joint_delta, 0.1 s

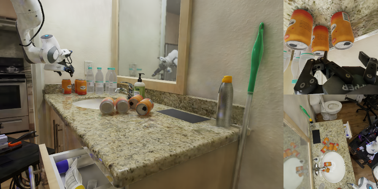R joints -1 25 14 -122 -10 190 3, 712 190 141, 65 24 -72, -30 95 6, 81. Camera -294 -838 211, 92 38 -15, 38 -92 3

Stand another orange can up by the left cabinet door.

R575354431419534401605500
